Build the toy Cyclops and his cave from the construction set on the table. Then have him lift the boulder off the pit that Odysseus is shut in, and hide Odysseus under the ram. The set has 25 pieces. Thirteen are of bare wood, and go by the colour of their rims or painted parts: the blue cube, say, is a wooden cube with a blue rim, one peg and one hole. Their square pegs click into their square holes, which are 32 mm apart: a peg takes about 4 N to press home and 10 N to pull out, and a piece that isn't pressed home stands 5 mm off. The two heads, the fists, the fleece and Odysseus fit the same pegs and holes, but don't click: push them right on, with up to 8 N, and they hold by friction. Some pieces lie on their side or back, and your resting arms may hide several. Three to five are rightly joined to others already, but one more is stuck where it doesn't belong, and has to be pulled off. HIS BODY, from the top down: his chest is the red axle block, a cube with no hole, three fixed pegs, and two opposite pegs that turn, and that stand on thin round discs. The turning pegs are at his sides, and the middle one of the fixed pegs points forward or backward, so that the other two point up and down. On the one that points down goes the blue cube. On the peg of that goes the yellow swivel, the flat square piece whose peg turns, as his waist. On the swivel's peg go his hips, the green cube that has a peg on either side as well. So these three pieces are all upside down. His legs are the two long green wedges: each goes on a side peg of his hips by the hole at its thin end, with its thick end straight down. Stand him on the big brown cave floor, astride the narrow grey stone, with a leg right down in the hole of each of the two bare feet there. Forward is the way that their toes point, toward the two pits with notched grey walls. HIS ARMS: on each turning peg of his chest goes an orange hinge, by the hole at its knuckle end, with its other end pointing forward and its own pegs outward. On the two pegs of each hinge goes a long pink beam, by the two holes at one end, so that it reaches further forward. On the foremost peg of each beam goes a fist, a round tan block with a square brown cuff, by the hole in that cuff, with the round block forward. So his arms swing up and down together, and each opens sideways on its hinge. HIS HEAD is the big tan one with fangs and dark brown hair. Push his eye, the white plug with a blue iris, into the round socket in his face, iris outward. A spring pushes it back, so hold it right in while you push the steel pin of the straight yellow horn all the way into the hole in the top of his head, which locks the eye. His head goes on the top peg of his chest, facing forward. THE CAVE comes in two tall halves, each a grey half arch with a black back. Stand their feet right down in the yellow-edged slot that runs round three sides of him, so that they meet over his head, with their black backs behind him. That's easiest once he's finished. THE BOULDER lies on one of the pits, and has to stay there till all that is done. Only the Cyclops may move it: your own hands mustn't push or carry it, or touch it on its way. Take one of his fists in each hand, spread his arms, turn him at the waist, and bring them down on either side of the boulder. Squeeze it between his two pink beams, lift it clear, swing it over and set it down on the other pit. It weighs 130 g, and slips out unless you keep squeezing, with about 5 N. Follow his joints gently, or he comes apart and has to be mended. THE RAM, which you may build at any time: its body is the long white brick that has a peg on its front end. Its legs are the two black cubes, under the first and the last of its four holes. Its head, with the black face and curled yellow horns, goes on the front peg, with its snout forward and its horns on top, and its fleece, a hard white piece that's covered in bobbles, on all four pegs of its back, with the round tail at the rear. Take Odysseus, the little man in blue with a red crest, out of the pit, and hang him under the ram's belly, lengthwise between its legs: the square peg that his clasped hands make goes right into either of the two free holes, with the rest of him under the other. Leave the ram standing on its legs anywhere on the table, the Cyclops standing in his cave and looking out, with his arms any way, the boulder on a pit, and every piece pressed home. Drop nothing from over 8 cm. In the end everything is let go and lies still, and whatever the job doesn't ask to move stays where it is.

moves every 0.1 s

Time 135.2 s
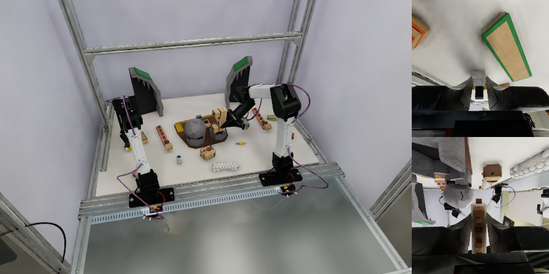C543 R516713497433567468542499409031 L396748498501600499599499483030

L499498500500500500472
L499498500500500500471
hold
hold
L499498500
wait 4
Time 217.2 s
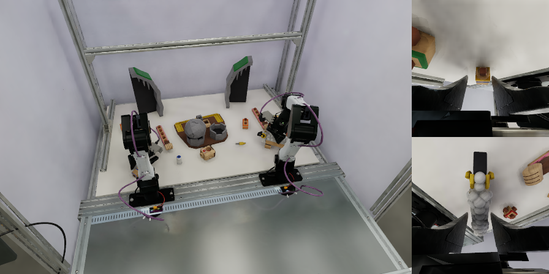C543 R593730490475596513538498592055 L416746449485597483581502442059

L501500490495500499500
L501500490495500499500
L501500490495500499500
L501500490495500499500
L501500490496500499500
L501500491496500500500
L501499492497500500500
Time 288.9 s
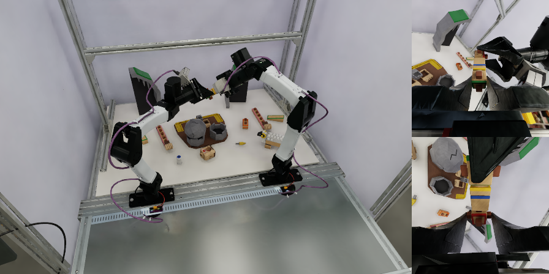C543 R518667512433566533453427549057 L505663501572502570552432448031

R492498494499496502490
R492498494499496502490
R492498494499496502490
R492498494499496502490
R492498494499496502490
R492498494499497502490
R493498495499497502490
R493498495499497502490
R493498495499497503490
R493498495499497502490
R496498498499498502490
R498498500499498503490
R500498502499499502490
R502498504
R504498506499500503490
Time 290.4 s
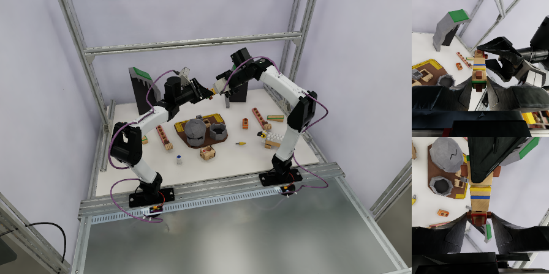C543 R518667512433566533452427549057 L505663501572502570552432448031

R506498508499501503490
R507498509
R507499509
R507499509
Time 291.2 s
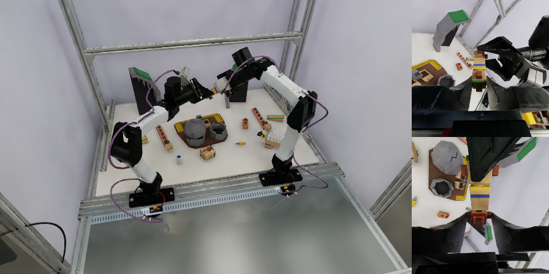C543 R518667512431565531453427550057 L505663501572502570552432448031

R505499507
R506499507501503500490
R506499508501503500490
R506499508501503499490
R506499508501503499490
R506499508501503499490
R506499508501503500490
R506499508501503500490
R505499507
R504499506
R504499506501503499490
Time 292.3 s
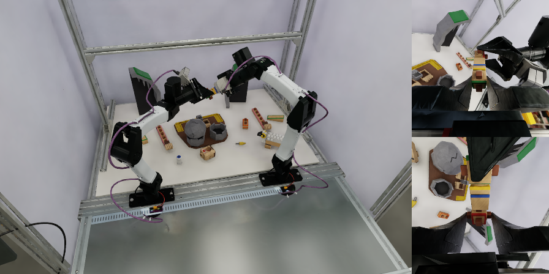C543 R518667512430565530454427550057 L505663501572501570552432448031

R504499506501503499490
R505499507501503499490
R505499507501503499490
R505499507501503499490
R505499507501503499490
R505499507501503499490
R505499507501503499490
R504499506501503499490
R504499506501503499490
R504499506501503499490
R504499506501503499490
R504499506
R504499506
R504499506
R504501505
R504503505
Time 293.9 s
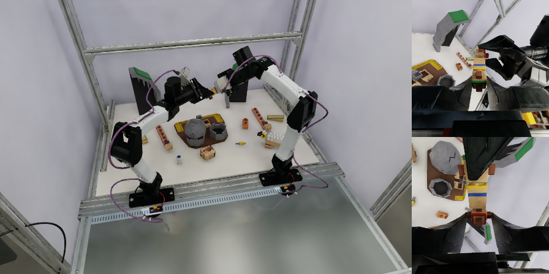C543 R518666513430564531454426549057 L505663501572502570552432448031

R504504505
R504504504
R503504504
R503504504
R503504504
R503504504
R503504504
R503504504
R503504504
R502504503
R502503502
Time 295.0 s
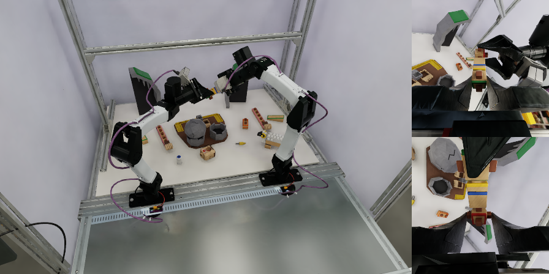C543 R519666514431565532454426550057 L505663501572502570552432448031

R501502501
R501502500
R501502500
R501502500
R498501498499499501490
R496502496
R494501495499498502490
R495501495499498502490
R495502496499498502490
R496502496
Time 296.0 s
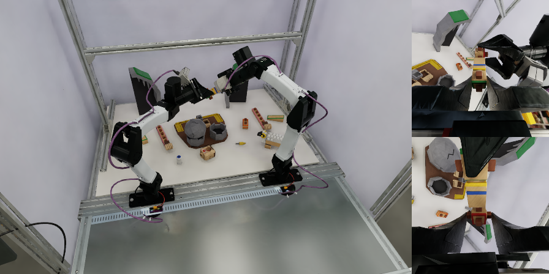C543 R519666514431565533454426550057 L505663501572502570552432448031

R496502495498498501490
R496503494498498501490
R496503494498498501490
R496503494498498501490
R496503495498498501490
R496503495498498501490
R496503495
R497503495
R497503496
R497503496
R497503496
R497503496
R497503496
R497503496
R498503496
R498503497
R499503497
R498503497
R499503497
R498503497
R499503498
R499503497
R499503497
R498503497
R498503497
R498503497
R499503497
R499503497
R499503498
R499503498
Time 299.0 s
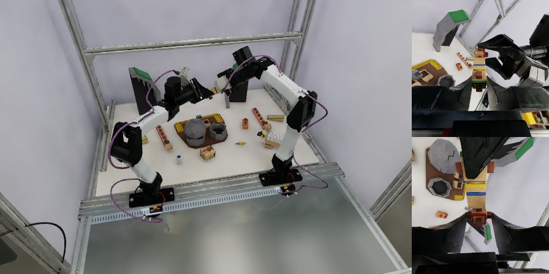C543 R518666514430564532455426550057 L505663501572502570552432448031

R499503498
R499503498
R499503498
R499503498
R500502498
R500501499
hold
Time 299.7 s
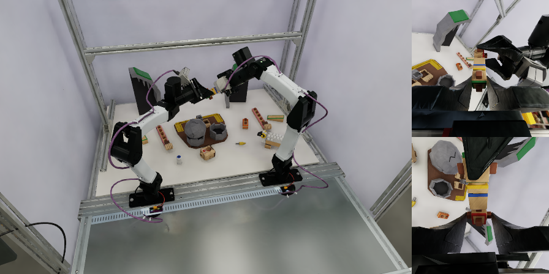C543 R518667513430565531454427551057 L505663501572502570552432448031

hold
R500498499
R500498499
R500498499
R500498499
R500498499
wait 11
R502498501
R503498501
R503498501
R503498501
R502498500
R502498500
R502498500
R502498500
R502498500
R502499500
hold
hold
hold
hold
hold
hold
hold
R502501502
R503501503
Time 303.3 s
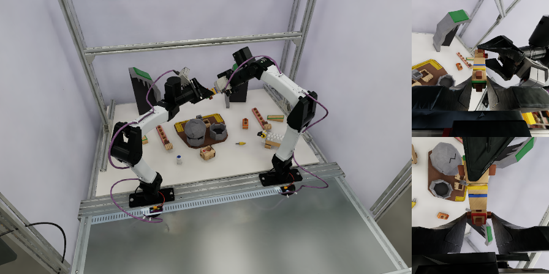C543 R518666513429564530455426550057 L505663501572502570552432448031

R502501503
R501501502
R500501500
hold
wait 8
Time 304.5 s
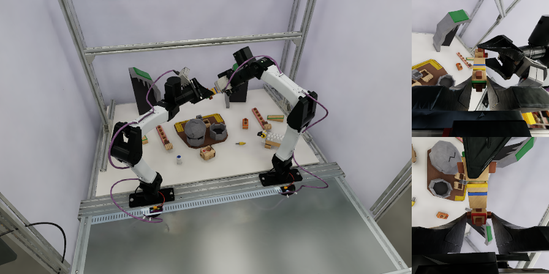C543 R518666513430564531455426550057 L505663501572502570552432448031

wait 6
R497501498
R495501496500499500490
R493501494500498500490
R493501494500498500490
R491501492500497500490
R491500491500497500490
R492500492
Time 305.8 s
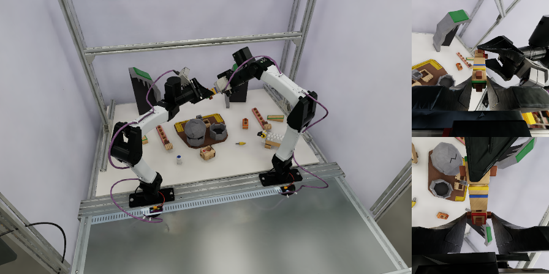C543 R518667513430564530454426550057 L505663501572502570552432448031

R492500493
R495501496
R496501496
R496500496
R496501496
R496501496
R496500496
R496500496
R496501496
R496500496
R496500496
R496501496
R489499486497493504490 L502501503
R482498476495488507490 L504502506
R475497467492483509490 L506503508
R469496458490479512490 L508505511500499500490
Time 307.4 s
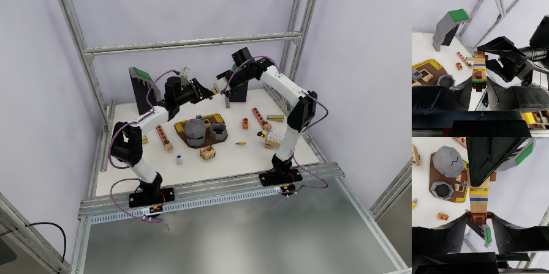C543 R517667511429564528453426549057 L505664501572502569552432448031

R470495460490480512490 L508504510
R471495462491481511490 L507503510
R471493461492481511490 L506501509
R470492461492480511490 L505500509
R476493469494484510490 L504499507
R481494476495488508490 L503499505
R484495481496490507490 L502498504
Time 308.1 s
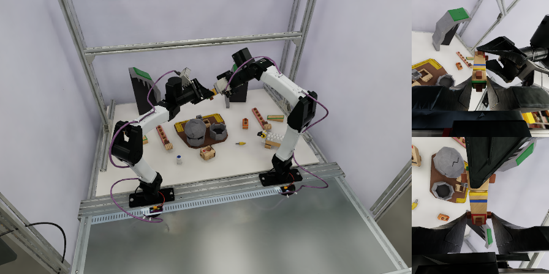C543 R517668511429564528453427550057 L506665501572502569552432448031

R484495481496490507490 L502498504
R487495484497492506490 L501498503
R489496488498493505490 L501497502
R491496490498494505490 L500497502
R492496492499495504490 L500497501
R494497495499497504490 L499497501501500500490
R496497497500498503490 L499497500
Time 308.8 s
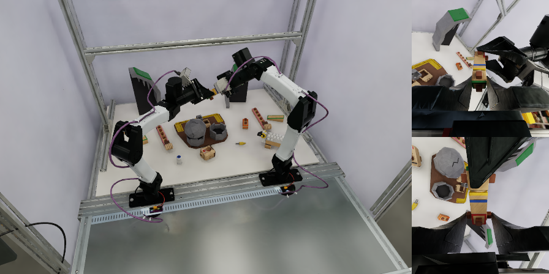C543 R517667511428564527453427550057 L506664501572502569552432448031

R497497499500499503490 L499497499
R497497499 L499497499
R496497499 L498496500
R496497498500498502490 L498497500
R496497498501498502490 L499497500
R496497498501498502490 L498497500
R496497498 L498497500
R496497498 L498497500
R496497498 L498497500
R496498498 L498496500
R496498498 L499497500
R497498498 L499498500
R498498498
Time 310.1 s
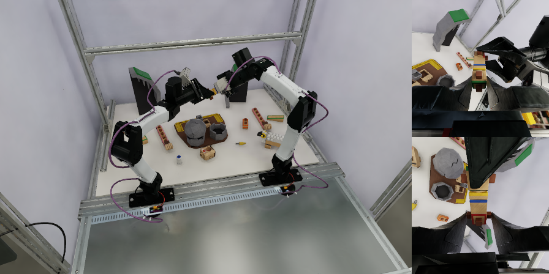C543 R516667511428564527454426549057 L505664501572502570552432448031

R499499499
R499499499
R499499499
R498499498
R498498498
R499499499
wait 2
R498499498
R498499498500499501518
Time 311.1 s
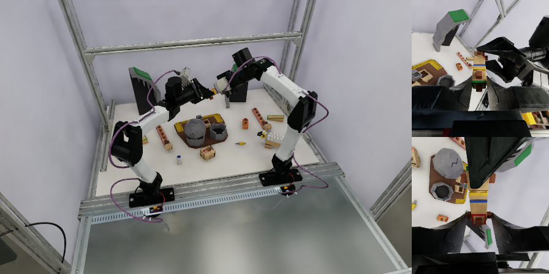C543 R516667511427563527454426549057 L505664501572502570552432448031

R498499499500499501518
R499500499499500501517
R501501501
R502502501 L501498500
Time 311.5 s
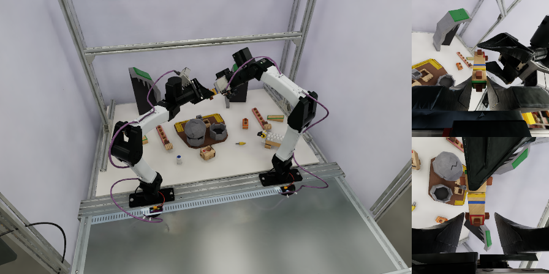C543 R515666511426562526455425548074 L505664501572503570552432449031

R503502501 L501498500
R502502501 L500498500
R503502502
R503502502
R503502502
R503502501
R503502502
R503502502
R503502502
R503502502
R503502502
R503502502
R503502501
R502502501
R502502501
R511495499
R520488497
R527484498499504498500
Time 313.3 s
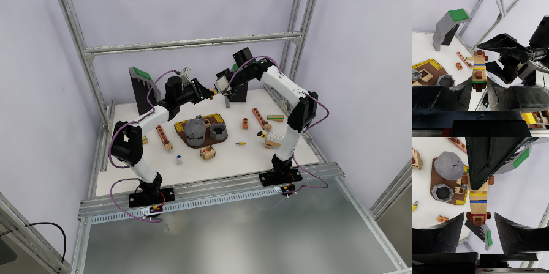C543 R517666510427563526454426550074 L505664501572502569552432448031

R532478500500505499500
R535481510499509499485
R537489518497513498485
R528496516497510497489
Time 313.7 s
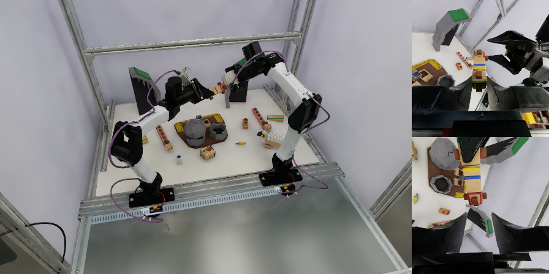C543 R527660514429562534460425553060 L505664501572502569552432448031

R526502520495512497500
R527508526494514496500
R529511531493516496500
R534512534492519496500
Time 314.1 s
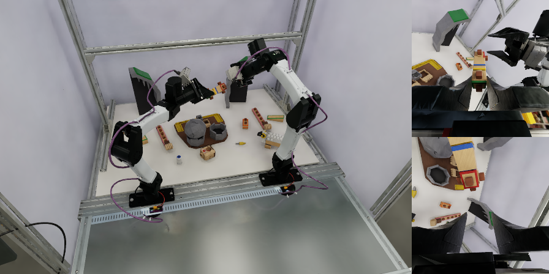C543 R535660521435564540465427559060 L505664501572502569552432448031

R536511532492519496500
R536509531493519497500
R539510529493520497500
R540511528493520497500
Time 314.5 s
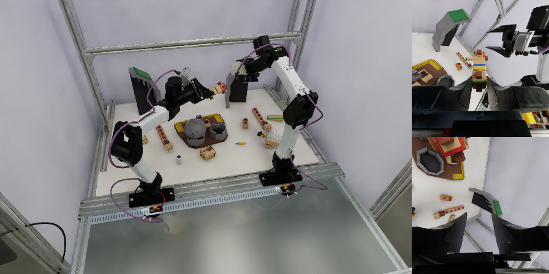C543 R545661530444567548475431567060 L505664501572502569552432448031

R540511527493520497500
R542511526493521497500
R544511525492521498500
R545511523492521498500
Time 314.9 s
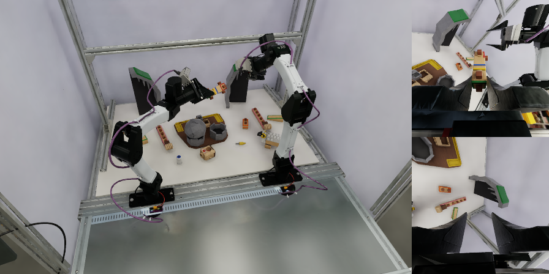C543 R557663538454570555487434574060 L505664501572502569552432448031

R547511521493521498500
R547513519492520498500
R547513517492520498500
R548512516493520499500
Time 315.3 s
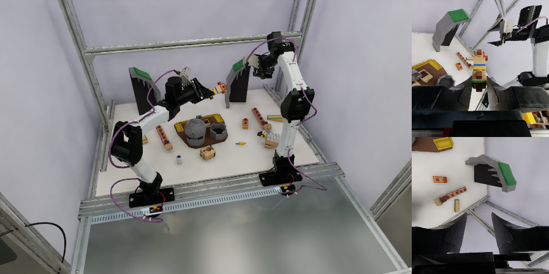C543 R570665544465573559500437578060 L505664501572502569552432448031

R549513514493521499500
R549513511493520499500
R550512510493520499500
R550513509493520499500
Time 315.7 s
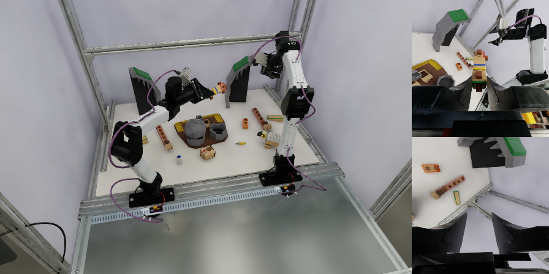C543 R584667548477575561514440579060 L505664501572502569552432448031

R550514507492520499500
R550517506492521499500
R550519504491521499500
R544520502491518499500
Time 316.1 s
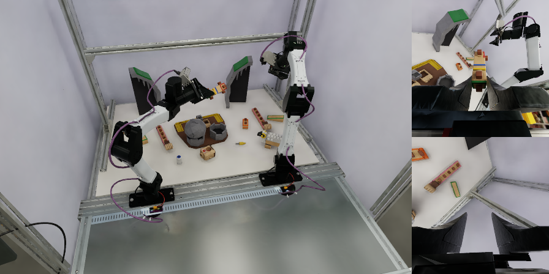C543 R598670550488579561527444578060 L505664501572502569552432448031

R537528505489516498500
R530536507486514497500
R521533506487511497500
R512539507486508497500
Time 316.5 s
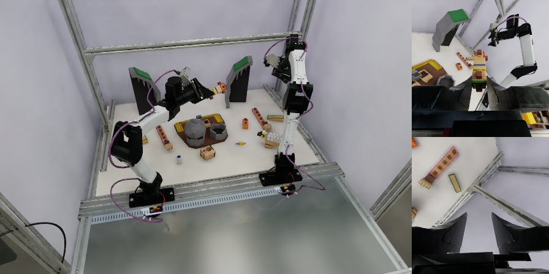C543 R605678553496584554534451580060 L505664501572502569552432448031

R505542505485506496500
R501544506484505496500
R497551506482504495500
R493555506481502494500
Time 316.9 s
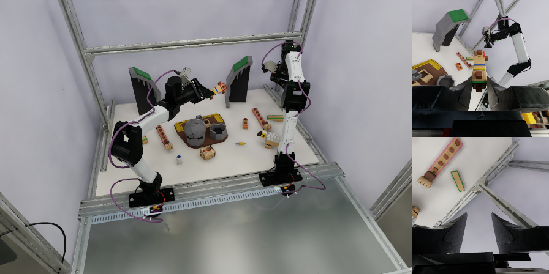C543 R606690556500591542535460585060 L505664501572502569552432448031

R491553504481501493500
R495537500486502494500
R496538498485502494500
R496539497485502493500
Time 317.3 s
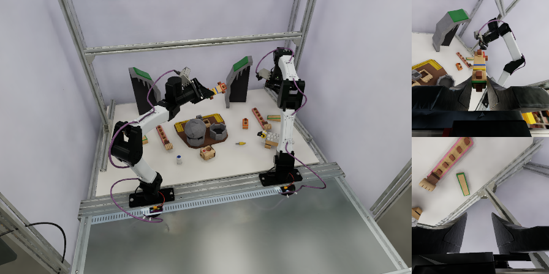C543 R603702558504595531533470590060 L505664501572502569552432448031

R493546497483501492500
R494539497485501493500
R493540495485500492500
R494539493485500491500
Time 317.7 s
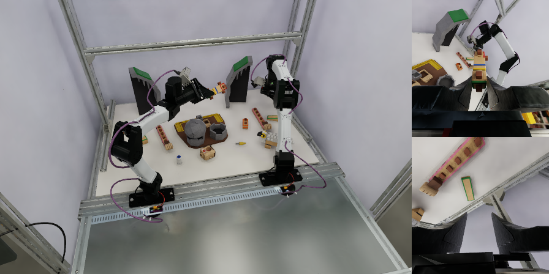C543 R600713558508598520530479593060 L505664501572502569552432448031

R494540492484500490500
R495537492485500491500
R496535490485500491500
R499527490488500492500
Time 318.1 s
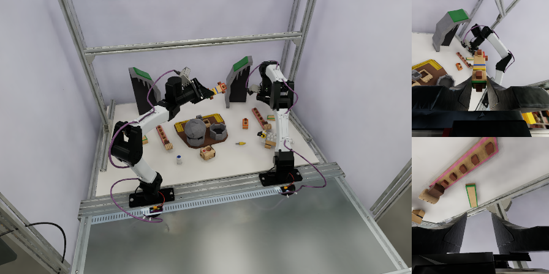C543 R596724558514599509526488596060 L505664501572502569552432448031

R500520490490500492500
R500518490490500492500
R500519489490500493500
R500519489490500493500
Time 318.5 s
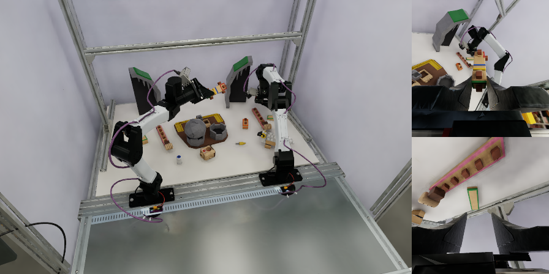C543 R595728558517598506525490596060 L505664501572502569552432448031

R501517489491500494500
R501515489491500494500
R501516489490500494500
R501518488490500494500
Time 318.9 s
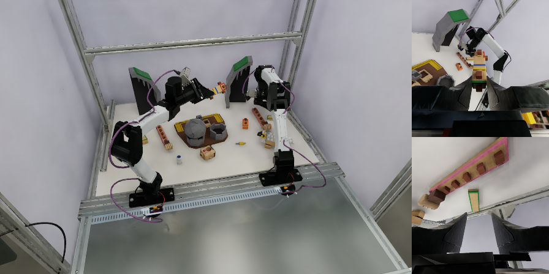C543 R595730558519598504524492597060 L505664501572502569552432448031

R502515489491500494500
R503509490492501495500
R504506490493501495500
R504506490493501496500
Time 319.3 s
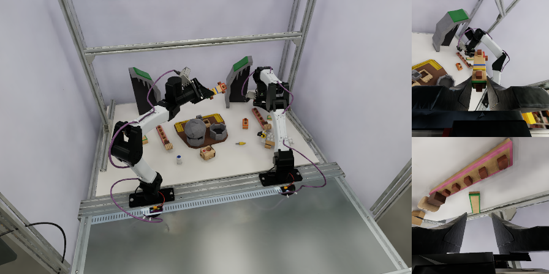C543 R594733558520598501523494597060 L505664501572502569552432448031

R504506490494501496500
R504505490494501496500
R504505490494501496500
R504505490494501496500
R504505490494501496500
R504505490494501496500
R503505490494500496500
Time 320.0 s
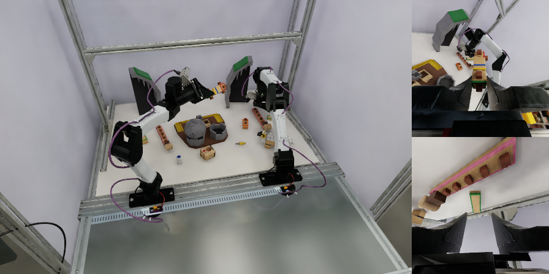C543 R595733557522598499524495597060 L505664501572502569552432448031

R502505492495500497500
R500503495497500498500
R500501497
R500501498
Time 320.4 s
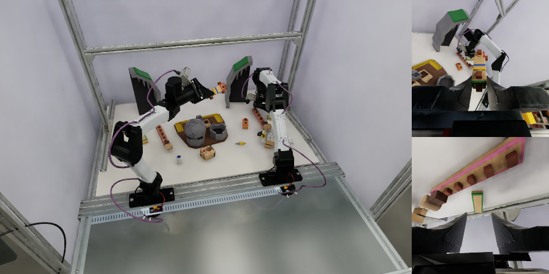C543 R595734556524597497524497597060 L505664501572502569552432448031

R500502498
R500502498
R500502498
R500502498
R500502498
R500502498
R500502498
R500502498
R501508498
R502514497497500499500
R503520497497501498500
R504521500
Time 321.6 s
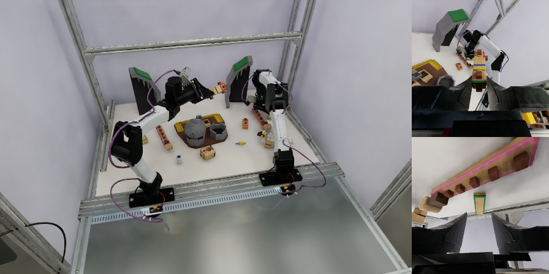C543 R595737554525597494524500597060 L505664501572502569552432448031

R503517501
R503514503
R503512504
R503513504
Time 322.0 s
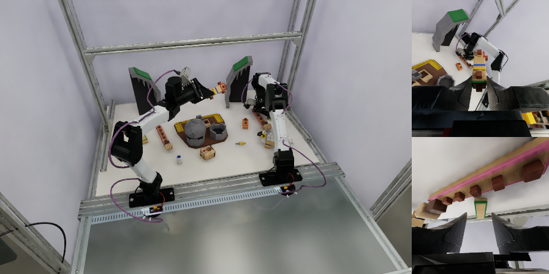C543 R596741553526596492525501597060 L505664501572502569552432448031

R503510503
R503507505
R504507505
R504509504
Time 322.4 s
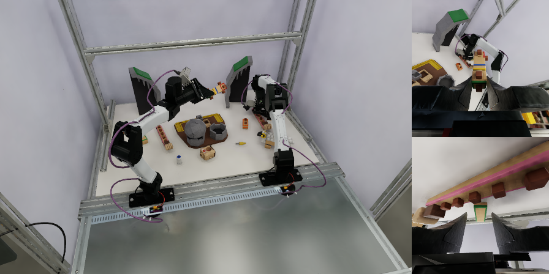C543 R596744554526596493525500597060 L505664501572502569552432448031

R505511502
R504508503
R504505503
R503501504
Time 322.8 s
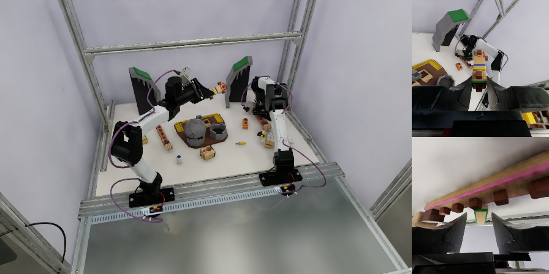C543 R596746553526596493525501597060 L505664501572502569552432448031

R503501503
R503501502
R503501502
R503501502
R503500502
R503501502
R503501502
R503500502
R503500502
R503501502
R503500502
R503500502
R503500502
R503500502
R503500502
R502500502
R502500501
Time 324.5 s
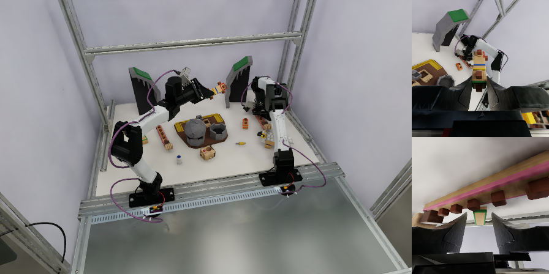C543 R596746554526596494525499597060 L505664501572502569552432448031

R502500501
R502500501
R502499501
R502499501
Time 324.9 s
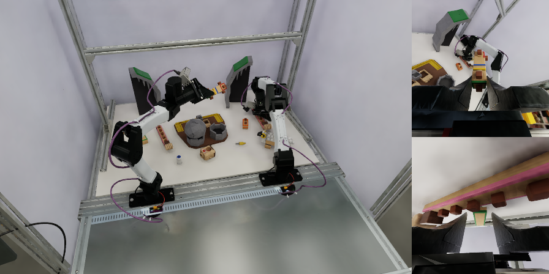C543 R596746554526596494525499597060 L505664501572502569552432448031

R502499501500500500460
R502499500500500500460
R502499500500500500460
R502499500500500500470
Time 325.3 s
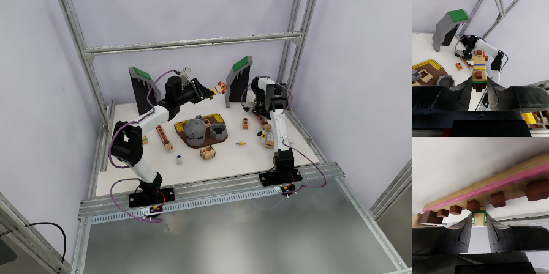C543 R596746554526596494525499597031 L505664501572502569552432448031

R502499500500500500470
R502499500500500500470
R502499500
R502499500
R502499500
hold
